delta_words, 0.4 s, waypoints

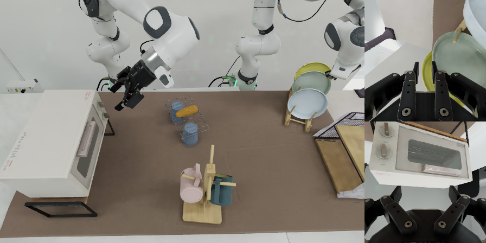R -221 507 473, -76 57 -30, 37 0 -93, 87. L 771 657 785, 44 82 37, -88 47 0, 26. Camera 916, 1 80 61, 100 -1 0

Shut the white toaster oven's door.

R right 1 tipaway 0 open 1 L left 11 up 45 near 4 tipleft 2 open 62
